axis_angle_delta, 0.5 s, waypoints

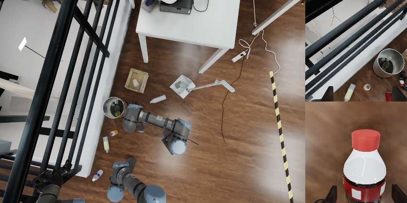R 509 -158 30, 33 -8 -94, 23 97 0, 82. L 374 338 976, 49 0 -87, 0 -100 0, 88. Camera 302 -260 1837, 8 -6 -99, -58 -82 0

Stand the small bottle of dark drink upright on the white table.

right position: 0.4 -0.2 -1.3; rotation: 0.23 0.81 -0.54 0.2
